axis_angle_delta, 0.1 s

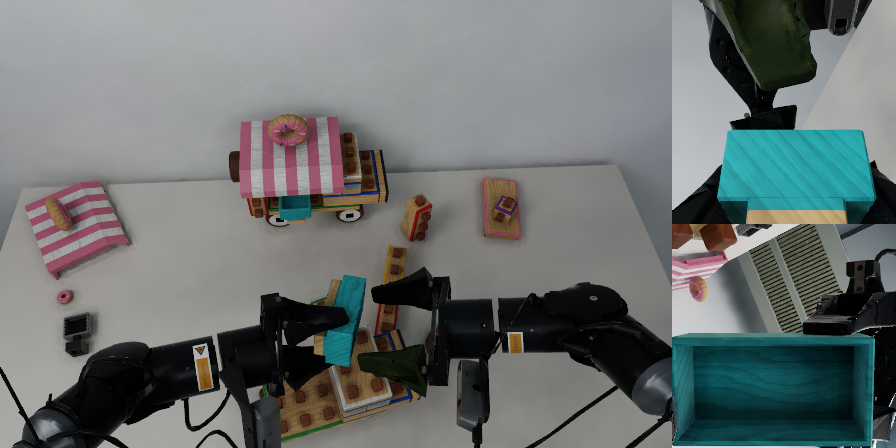R 223 -42 251, 14 95 -29, -89 25 37, 98. L 214 7 253, 23 -96 -16, -37 6 -93, 52. Camera 14 15 800, 54 -3 -84, -5 -100 0

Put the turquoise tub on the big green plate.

right position: 0.2 0.3 -0.1; rotation: -0.03 0.73 -0.68 0.5; gripper: 9.9
left rotation: 0.09 -0.31 -0.95 0.1; gripper: 1.1
